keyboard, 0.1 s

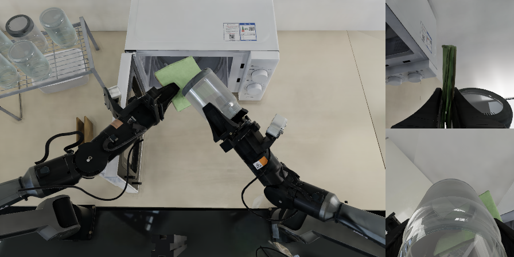R 41 498 255, -62 -31 72, 37 70 62, 74. L -54 507 297, 65 14 74, 27 -96 -6, 8. Camera 866, -2 93 38, 100 2 0

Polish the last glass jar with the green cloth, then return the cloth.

R> i8 e3 l8 x41 L> x8
